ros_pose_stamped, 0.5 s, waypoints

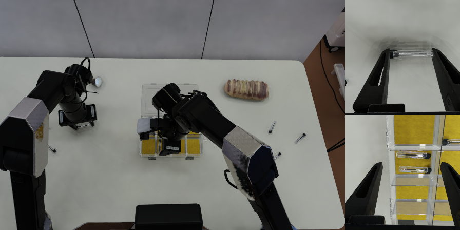R 299 7 65, -1 36 -93, 100 0 -1, 69. L 373 259 21, -1 1 -100, 22 -98 -1, 50. Camera 11 8 850, 43 -4 -90, -1 -100 4
right_pose: {position: {x: 0.2994, y: 0.0073, z: 0.0645}, orientation: {x: -0.697, y: -0.693, z: -0.127, w: 0.134}}
right_gripper: {position: 0.0686}
left_pose: {position: {x: 0.3727, y: 0.2586, z: 0.0208}, orientation: {x: -0.994, y: -0.109, z: 0.005, w: 0.003}}
left_gripper: {position: 0.0495}

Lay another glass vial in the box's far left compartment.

right_pose: {position: {x: 0.2896, y: -0.1113, z: 0.0933}, orientation: {x: -0.795, y: -0.593, z: -0.077, w: 0.103}}
right_gripper: {position: 0.0695}
left_pose: {position: {x: 0.3726, y: 0.2005, z: 0.0781}, orientation: {x: -0.985, y: 0.155, z: -0.031, w: -0.061}}
left_gripper: {position: 0.0388}
